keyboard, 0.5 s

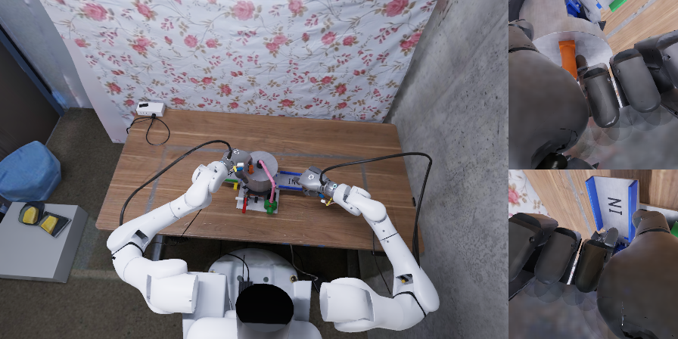R 230 1095 567, 8 93 35, 57 24 -78, 25, tips -58 -146 228, -56 -179 230, -21 -142 134, -1 -145 130, 17 -145 120. L -9 1041 597, -1 100 0, 13 0 99, 59, tips -83 134 217, -84 206 217, -35 150 115, -15 151 116, 7 157 113. Camera 1264, 2 86 51, 100 -2 0

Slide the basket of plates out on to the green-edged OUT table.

R> z3 L> a2 f1 w3
